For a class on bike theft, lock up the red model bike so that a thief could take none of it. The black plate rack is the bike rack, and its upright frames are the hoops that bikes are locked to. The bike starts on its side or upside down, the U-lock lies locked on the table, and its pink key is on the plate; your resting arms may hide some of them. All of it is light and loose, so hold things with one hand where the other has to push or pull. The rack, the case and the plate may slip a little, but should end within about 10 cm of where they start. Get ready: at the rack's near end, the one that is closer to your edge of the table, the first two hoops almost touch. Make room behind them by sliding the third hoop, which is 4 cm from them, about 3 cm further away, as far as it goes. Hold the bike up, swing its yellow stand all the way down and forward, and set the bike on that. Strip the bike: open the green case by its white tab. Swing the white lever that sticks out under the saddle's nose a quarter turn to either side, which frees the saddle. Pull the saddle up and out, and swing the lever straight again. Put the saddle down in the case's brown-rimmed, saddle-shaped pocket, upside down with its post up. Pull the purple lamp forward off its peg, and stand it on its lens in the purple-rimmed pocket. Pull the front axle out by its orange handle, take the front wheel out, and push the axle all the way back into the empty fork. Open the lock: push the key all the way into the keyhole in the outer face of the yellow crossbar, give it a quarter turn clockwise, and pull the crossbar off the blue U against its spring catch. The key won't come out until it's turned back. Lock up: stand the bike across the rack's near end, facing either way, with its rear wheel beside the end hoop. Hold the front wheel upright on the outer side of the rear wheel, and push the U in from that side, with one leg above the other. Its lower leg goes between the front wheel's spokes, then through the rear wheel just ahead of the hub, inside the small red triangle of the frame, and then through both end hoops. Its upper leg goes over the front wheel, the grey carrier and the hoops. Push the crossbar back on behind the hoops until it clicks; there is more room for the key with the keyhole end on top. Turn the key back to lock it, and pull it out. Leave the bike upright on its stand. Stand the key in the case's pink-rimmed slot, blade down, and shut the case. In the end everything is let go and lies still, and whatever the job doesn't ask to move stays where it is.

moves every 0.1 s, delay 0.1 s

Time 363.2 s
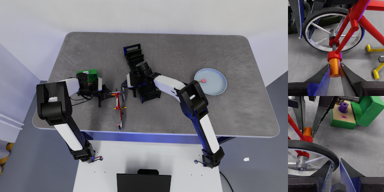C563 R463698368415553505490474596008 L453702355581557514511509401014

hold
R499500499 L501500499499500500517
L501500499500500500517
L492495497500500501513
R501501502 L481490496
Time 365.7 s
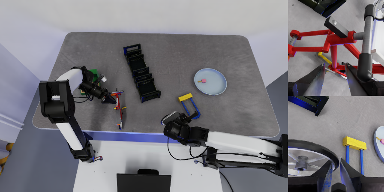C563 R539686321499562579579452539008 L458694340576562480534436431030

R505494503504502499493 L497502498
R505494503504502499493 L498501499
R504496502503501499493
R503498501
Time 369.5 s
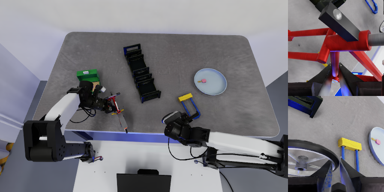C563 R540684322501559581579450535008 L463690328574566510561438451009

L513490503501469496492
L513491505501468496492
L514492508501468496492
L515492510502468496492
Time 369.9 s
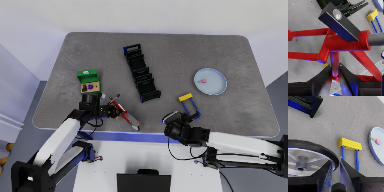C563 R540684322501559581579450535008 L469689325564566539576438480009

L515492513503467496492
L515491515504466496492
L516492518505466496492
L517493519506465495492
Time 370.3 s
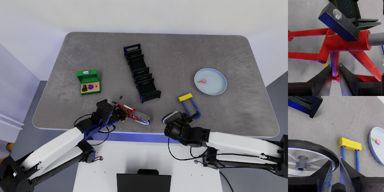C563 R540684322501559581579450535008 L474692325547568556580440505009

L520494522506465494492
L524494526508465493492
L528500530508465493492
L530506532507465494492
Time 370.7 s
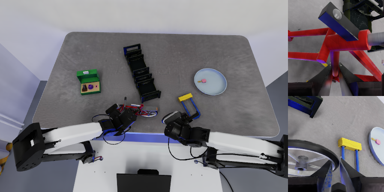C563 R540684322501559581579450535008 L482697329521569570574442535009

L518499524507476494492
L503495512505489497492
L496494506504495499492
L497494505504497500492
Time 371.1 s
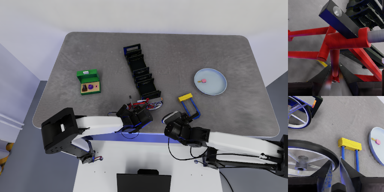C563 R540684322501559581579450535008 L489699335508566575562438549009

L498494505504497500492
L498494506504497500492
L499494505504498500492
L500494504503498499492
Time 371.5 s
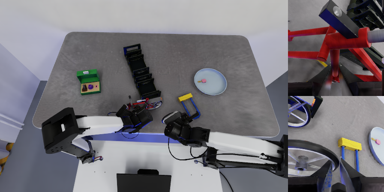C563 R540684322501559581579450535008 L488699335506565576562438549009

L501495503
L501496502
L501498501
L501498501
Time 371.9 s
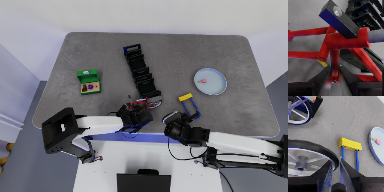C563 R540684322501559581579450535008 L488698336505564577561437548009

hold
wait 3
L501502503502498501492
L501504505503496501492
L501505504502496501492
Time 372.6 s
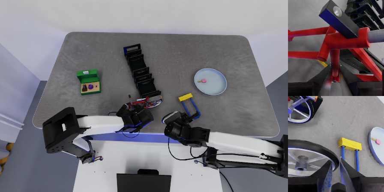C563 R540684322501559581579450535008 L489698337504562578560436548009

L500505502
L500504501
L500503500
L499502500
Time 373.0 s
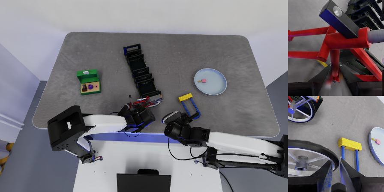C563 R540684322501559581579450535008 L489699338502561579559435549009

L499502499
L499502499
L499502500
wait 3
L499501499500500500514
L499501499500500500513
L500501499500500501510
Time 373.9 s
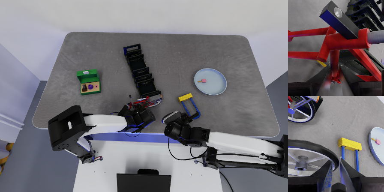C563 R540684322501559581579450535008 L489699338501560580557434549015

L500505496
L499505497498501501500
L500503498
L500503498
